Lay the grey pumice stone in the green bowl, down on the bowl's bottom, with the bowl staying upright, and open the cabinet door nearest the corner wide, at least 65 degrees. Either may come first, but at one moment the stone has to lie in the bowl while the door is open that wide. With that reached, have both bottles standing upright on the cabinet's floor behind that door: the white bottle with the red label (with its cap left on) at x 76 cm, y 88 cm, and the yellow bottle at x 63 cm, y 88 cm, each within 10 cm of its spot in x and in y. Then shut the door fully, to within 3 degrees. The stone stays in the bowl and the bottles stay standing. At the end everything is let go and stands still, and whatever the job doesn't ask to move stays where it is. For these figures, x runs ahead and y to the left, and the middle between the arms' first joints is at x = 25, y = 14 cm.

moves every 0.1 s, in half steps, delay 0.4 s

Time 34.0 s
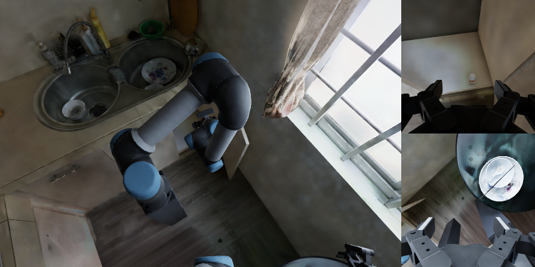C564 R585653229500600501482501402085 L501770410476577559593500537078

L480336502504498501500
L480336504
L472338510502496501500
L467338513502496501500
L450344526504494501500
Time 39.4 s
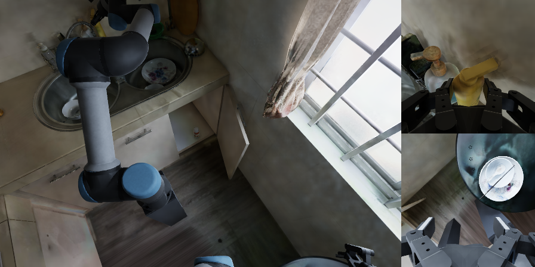C564 R585653229500600501482501402085 L361680506428565522529500596043

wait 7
L507484498
L514468494
L536460480500512500490
L554462467502524501490
L576466452502536501490
L583468448503540499490
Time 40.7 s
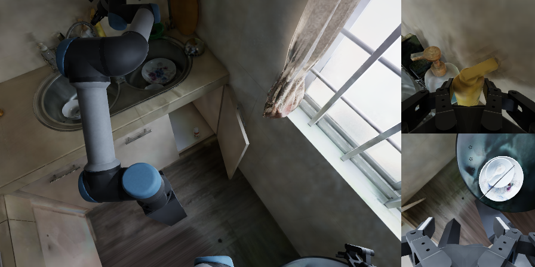C564 R585653229500600501482501402085 L362679506428566522529501596043

L595468437503540499490
L604472430503540499490
L615476419502536501490
L622480412502534501490
L625482409502530501490
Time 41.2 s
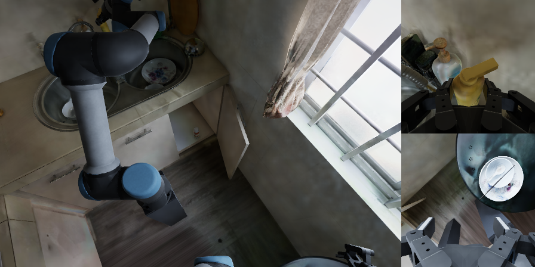C564 R585653229500600501482501402085 L377674496436566539552501585043

L627482408503528499490
L627482408503524499490
L628484406503522499490
L628486406502520501490
L625488407502516501490
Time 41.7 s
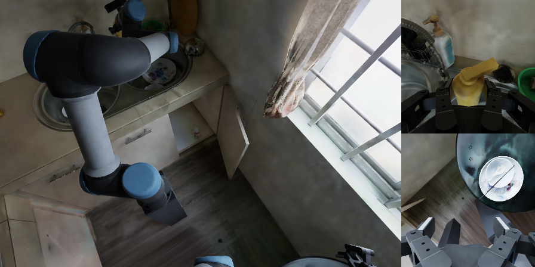C564 R585653229500600501482501402085 L407672474449566555573501568043

L625490407502514501490
L625490407503512499490
L625490407503512499490
L625490407503510499490
L618492411502510501490
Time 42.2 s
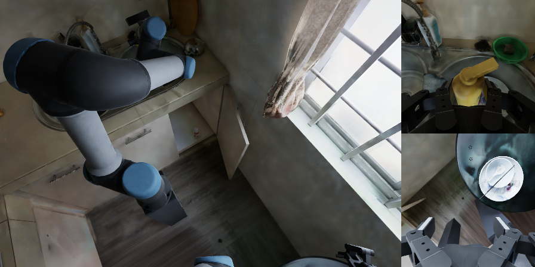C564 R585653229500600501482501402085 L433671455456566561581501558043

L613492414502510501490
L585492436503508499490
L563494453503506499490
L527494479
L511494491
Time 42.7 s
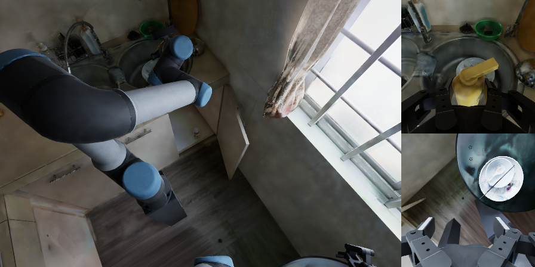C564 R585653229500600501482501402085 L462671432462566565586501550043

L500494500
L500494500
L500494500
L500496500
hold
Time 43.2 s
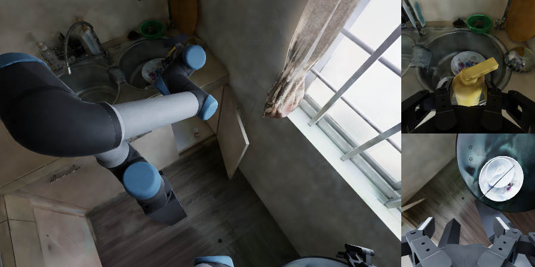C564 R585653229500600501482501402085 L468671428463566566587500549043

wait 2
L517500486
L533500475500502500490
L572500445500506500490
L597500425500508500490
L616518410500506500490
L613536412500506500490
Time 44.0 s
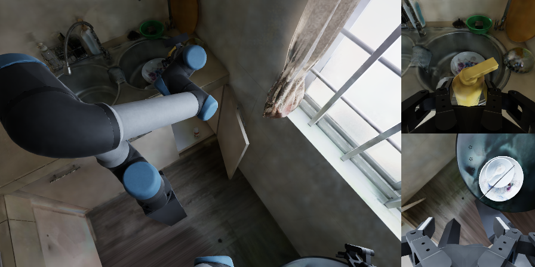C564 R585653229500600501482501402085 L471670426463565566587500548043

L594576427
L575600440
L540634466
L522650482500496500490
L498664499
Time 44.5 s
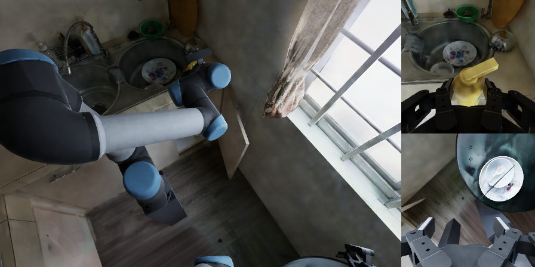C564 R585653229500600501482501402085 L494676408467565568590500544043

L495664503500494500490
L488664505
L490664505497494501490
L488666505
L488666505497494501490
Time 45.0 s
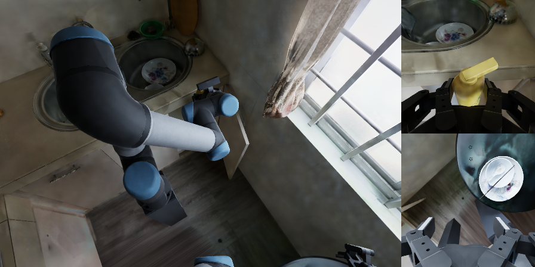C564 R585653229500600501482501402085 L499712405466565568589499546043

L486666504
L487664507499494502490
L487664507
L487664507499494502490
L484664510
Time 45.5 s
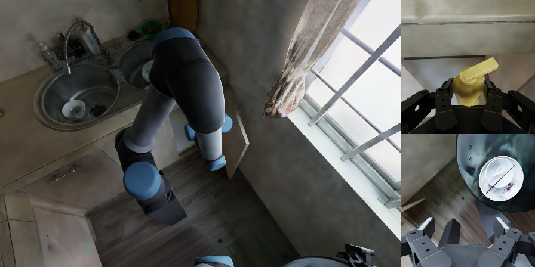C564 R585653229500600501482501402085 L497745406464566566587499549043

L481664513500494500490
L475662519
L472662523500496500490
L468658530
L464658535499496502490
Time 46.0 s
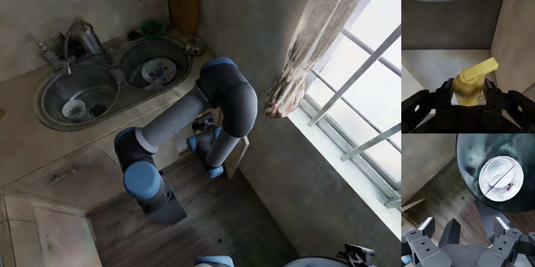C564 R585653229500600501482501402085 L494785409461566565585499552043

L455654543
L452650548
L445646554
L444644560
L441642563
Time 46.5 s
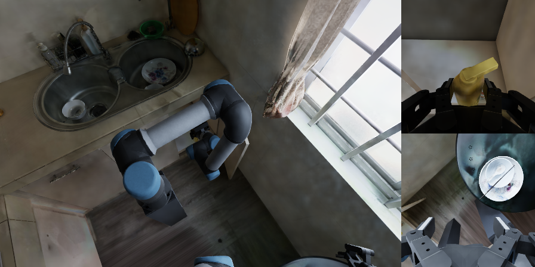C564 R585653229500600501482501402085 L489817416460565564584499554043

L441640563
L445628556
L451618550
L461596538
L465584531
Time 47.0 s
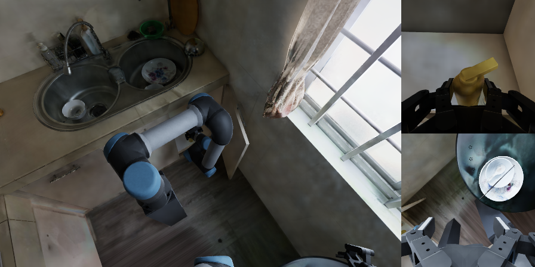C564 R585653229500600501482501402085 L476851432459565564584499554043

L473566521
L476560518
L484546510
L488538505
L492526498
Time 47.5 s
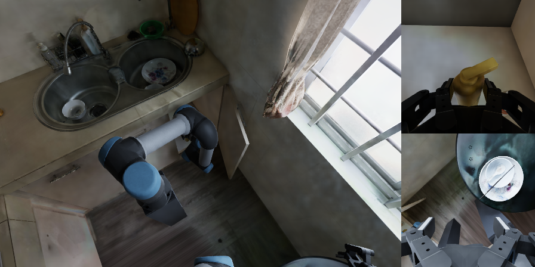C564 R585653229500600501482501402085 L469869440459565564584499554043

L493522496
L494518494
L495518494
L495516494
L495518494
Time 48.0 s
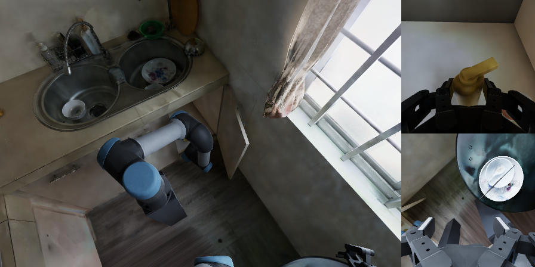C564 R585653229500600501482501402085 L468876443459565564584499554043

L494514492
L494510492
L495506494
L497506495
L497506495
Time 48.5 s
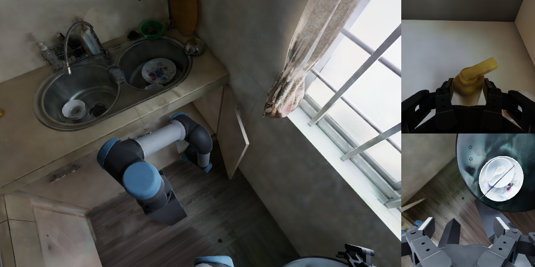C564 R585653229500600501482501402085 L468878443459565564584500554043

L495506494
L497504497
hold
hold
hold
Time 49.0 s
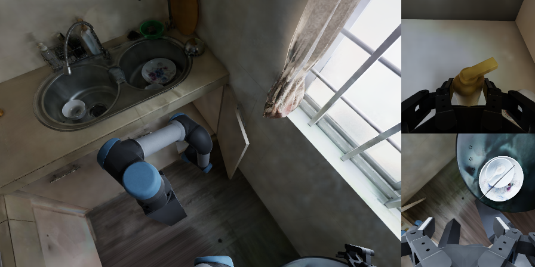C564 R585653229500600501482501402085 L467879442459565564584500554043

L500500500500500500532
L500500500500500500532
L500500500500500500532
L500500500500500500523
L500500500500500500511
hold
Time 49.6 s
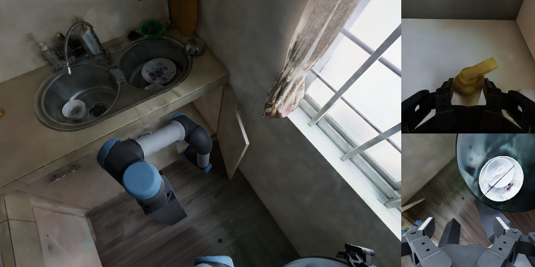C564 R585653229500600501482501402085 L467879442459565564584500554052

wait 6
L509492484
L521482467
L536464446
L546452441
L552414441
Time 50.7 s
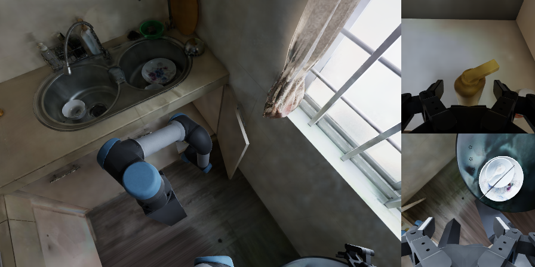C564 R585653229500600501482501402085 L468878440459565564584500554075

L555384446
L557354453
L554350456
L550350459
L548354460
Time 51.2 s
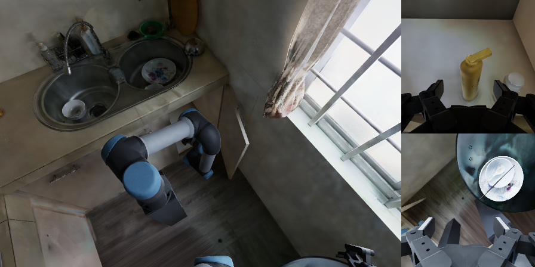C564 R585653229500600501482501402085 L477862426459566563584501554075

L539388470
L529418480
L515462492
L509480497
L504496501
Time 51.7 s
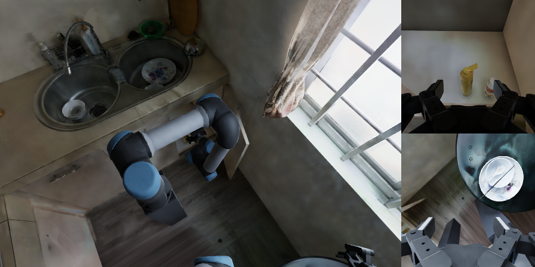C564 R585653229500600501482501402085 L486833417459566563584500554075

L504496501
L503496503
L504496501
L502496501
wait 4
L506480494498506499500
L512460487494512498500
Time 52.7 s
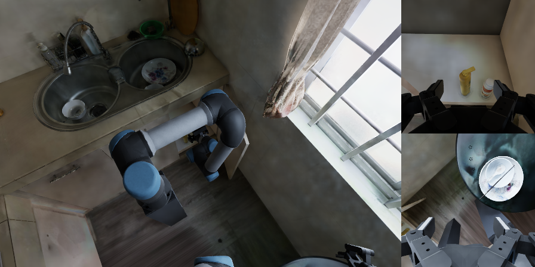C564 R585653229500600501482501402085 L488829417459565564584500554075

L527416473490526499488
L536386465486534498488
L545358455484542497479
L546354452482544497490
L547350450482546497482
L547352450484546497491
L549350450484546497482
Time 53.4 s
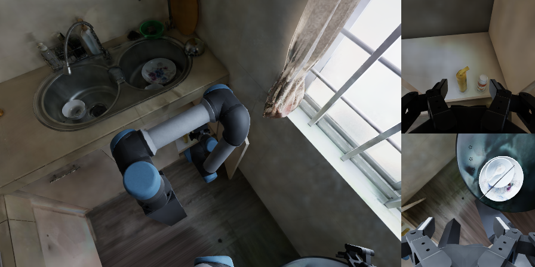C564 R585653229500600501482501402085 L493810411473571565593502537062

L550352448484548497490
L556356446486548498483
L566360443489550496492
L584372438495552496489
L596380434500554494500
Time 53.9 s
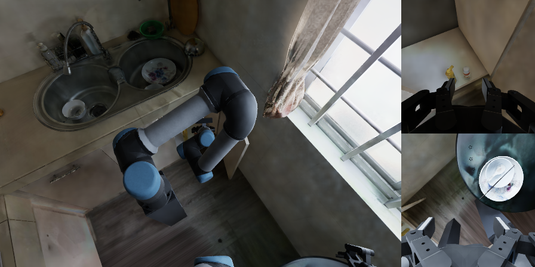C564 R585653229500600501482501402085 L504775400497579561600503501033

L612400428506554494495
L619410426511554493500
L629426427513552492500
L635432429515552492500
L648450448513540493500
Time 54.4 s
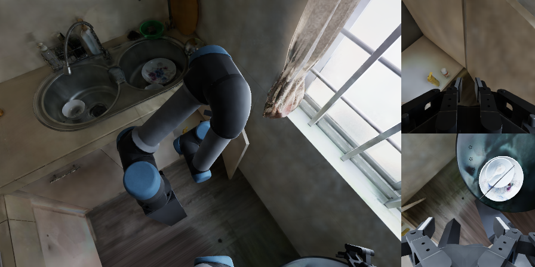C564 R585653229500600501482501402085 L526745384526580554590499457020

L657464465510528495500
L641488490503512497500
L620502498
L574536504
L544560501
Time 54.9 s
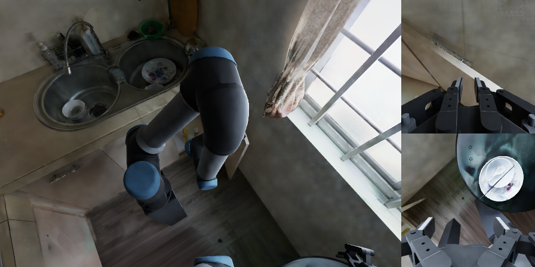C564 R585653229500600501482501402085 L558732373547573550573500431020

L513572500
L506564500
L501540498
L501522498
L501506498
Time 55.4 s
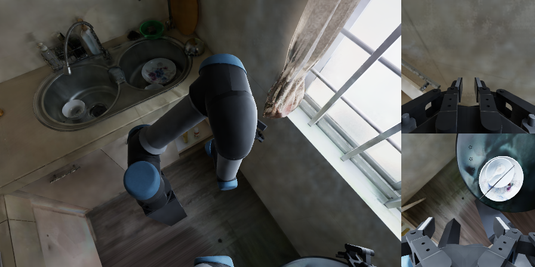C564 R585653229500600501482501402085 L571740373548573549572500430020

L500506500
L500504500
L500504500
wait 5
L484502497497498501500
L468502494497494503500
